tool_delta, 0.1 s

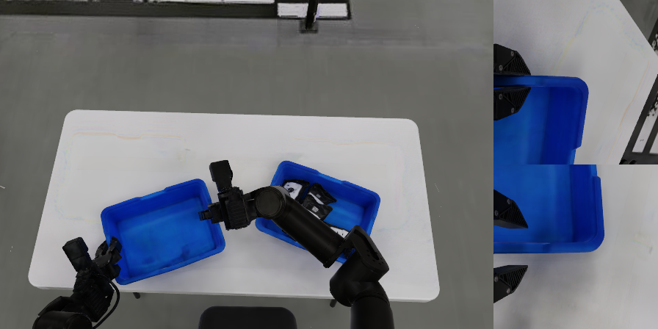R -105 1269 423, -30 92 26, 92 21 32, 46. L -396 1286 338, -8 69 72, 92 -23 32, 14. Camera 1341, 0 91 42, 100 0 0

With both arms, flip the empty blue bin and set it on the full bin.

R500503507500500501499 L499501500500500500486
